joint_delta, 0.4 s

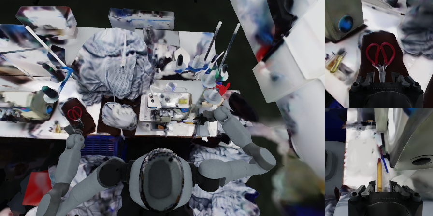R joints -34 25 -25 97 12 -17 -61, 383 -245 49, 3 47 -88, 100 -6 0, 32. L joints 134 -40 -74 -110 -88 21 -30, 313 655 102, 56 42 -72, 60 -80 0, 42. Camera 29 3 1348, 33 1 -94, 5 -100 1

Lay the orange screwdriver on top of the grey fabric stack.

R486514489494490502521499 L500500500500500500500499
